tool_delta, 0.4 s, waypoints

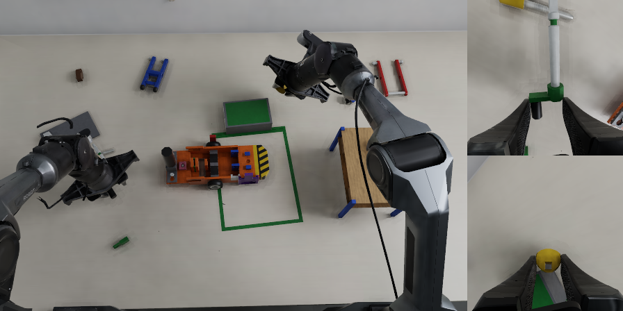R 119 786 527, -31 90 32, 84 42 -35, 30. L -260 803 285, 6 99 9, 83 -10 55, 39. Camera 850, 0 91 41, 100 0 0

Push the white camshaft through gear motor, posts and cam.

R454490479500482536470 L511495484499500541461
